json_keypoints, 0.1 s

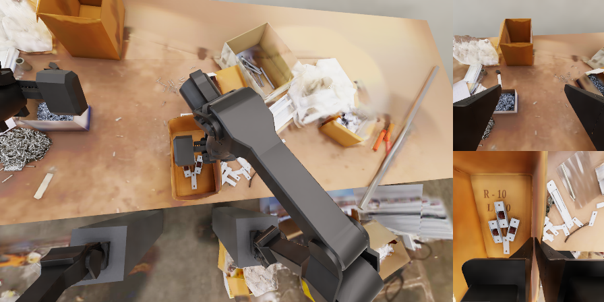R 242 -79 156, 0 -1 -100, 10 -99 1, 1. L 351 233 292, 78 0 -63, -1 -100 0, 86. Camera 141 -21 630, 23 -18 -96, -4 -98 17
{"right": {"points": [242.1, -78.2, 276.2, 241.1, -68.9, 156.1, 243.2, -90.0, 156.3]}, "left": {"points": [257.7, 234.0, 367.5, 350.4, 180.6, 291.7, 351.0, 286.4, 291.7]}}

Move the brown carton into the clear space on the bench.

{"right": {"points": [243.0, -76.0, 275.0, 241.4, -66.9, 155.0, 243.4, -86.8, 155.1]}, "left": {"points": [257.6, 233.8, 367.2, 350.5, 180.7, 291.5, 350.9, 286.4, 291.6]}}
